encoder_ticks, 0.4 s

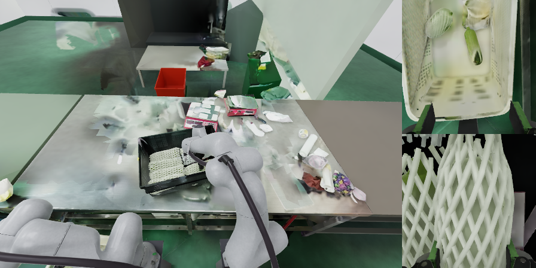R joints 23 33 -3 -106 7 121 -88, 519 -53 48, -32 -1 -95, 92 24 -31, 68. L joints 86 54 -10 -122 -65 189 63, 40 749 -165, 2 15 -99, 99 -11 0, 88. Camera -89 -26 1099, 67 -3 -74, -3 -100 2
2306,2424,2015,846,2132,3422,1042,68,3029,2660,1935,655,1312,4200,2761,88

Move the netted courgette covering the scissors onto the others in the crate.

2310,2355,2017,872,2119,3343,1067,28,3029,2660,1935,655,1312,4200,2761,88
